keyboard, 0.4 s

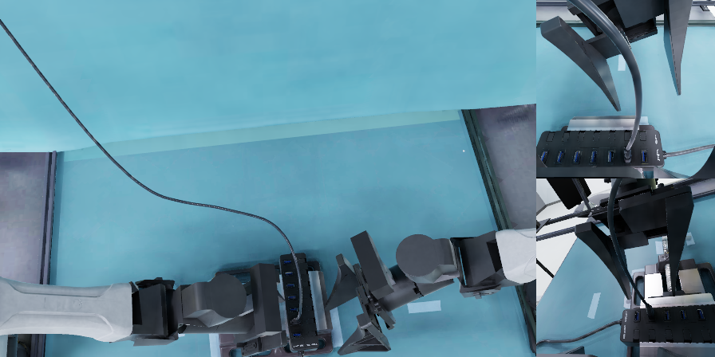R 111 863 139, -85 41 -32, -19 32 93, 74. L 18 880 154, 84 54 9, 11 0 -99, 59. Camera 963, 0 91 42, 100 0 0

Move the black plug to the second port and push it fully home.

R> x1
